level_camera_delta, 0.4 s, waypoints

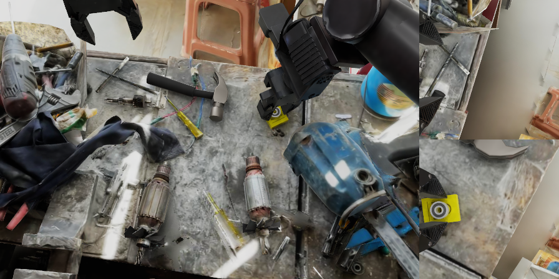R 141 698 343, -3 100 8, 94 0 33, 34. L -192 597 458, -2 100 7, 99 1 16, 74. Camera 725, 0 93 37, 100 0 0

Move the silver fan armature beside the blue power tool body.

R500488499500500500506 L500500500500500500501
